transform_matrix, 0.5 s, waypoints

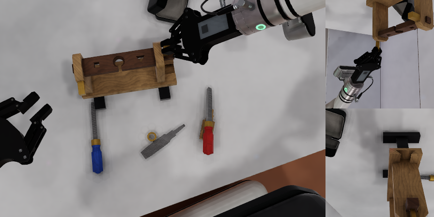R 374 -56 220, 21 74 -64, -96 26 -1, 6. L 330 151 349, 40 -91 -11, 91 41 -1, 18. Camera 163 46 923, 17 -7 -98, -41 -91 0
right matrix: -0.164 -0.964 0.208 0.374 -0.620 0.265 0.739 -0.056 -0.768 -0.008 -0.641 0.220; gripper: 0.006
left matrix: -0.055 0.914 0.403 0.330 0.098 0.406 -0.909 0.151 -0.994 -0.011 -0.112 0.349; gripper: 0.018

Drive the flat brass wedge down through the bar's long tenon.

right matrix: -0.164 -0.965 0.206 0.374 -0.619 0.263 0.740 -0.055 -0.768 -0.007 -0.641 0.211; gripper: 0.000
left matrix: -0.055 0.914 0.403 0.330 0.098 0.406 -0.908 0.151 -0.994 -0.010 -0.112 0.349
